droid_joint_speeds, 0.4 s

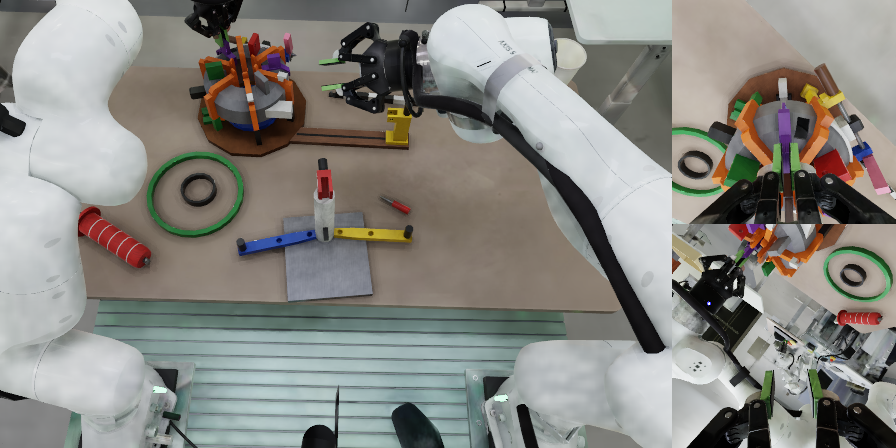R joints 1 -21 29 -129 83 134 45, 449 14 355, 23 86 -46, -78 -12 -61, 31. L joints -12 30 -1 -71 1 101 -55, 691 249 184, -1 0 -100, 70 -72 -1, 10. Camera -150 0 1036, 44 0 -90, 2 -100 1

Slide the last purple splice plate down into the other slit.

[0.00, 0.00, 0.00, 0.00, 0.00, 0.00, 0.00, 0.62, 0.00, 0.00, 0.00, -0.05, 0.00, 0.06, 0.00, 1.00]
